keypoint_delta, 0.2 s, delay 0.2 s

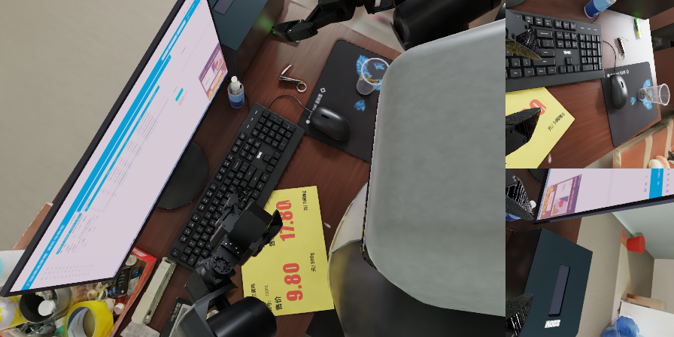R 44 636 455, -80 57 19, 23 0 97, 92. L 22 775 77, 38 72 58, 80 7 -60, 65. Camera 889, 0 98 19, 100 0 0

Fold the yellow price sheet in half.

L522527562507509420580515445
